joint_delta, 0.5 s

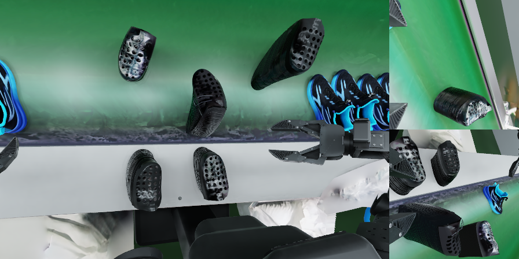R joints 0 -51 -23 -158 -57 85 56, 236 -115 307, -2 75 -66, 95 -20 -25, 56. L joints 44 34 63 -109 23 22 -71, 275 553 229, 73 -38 -57, -49 -87 -4, 108. Camera 298 208 877, -7 -20 -98, 1 -98 19

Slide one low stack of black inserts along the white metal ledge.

R362525659513314543274499
